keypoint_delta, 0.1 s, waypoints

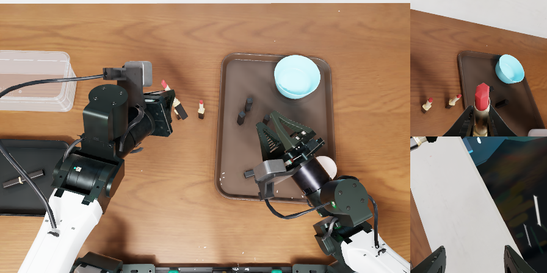R 120 640 255, -59 -18 79, 42 -90 11, 45. L -67 639 310, 48 46 74, 85 -46 -26, 9. Camera 908, 0 94 34, 100 0 0

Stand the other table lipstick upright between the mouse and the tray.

R500491492510543504495529511 L486522493476504515483492511
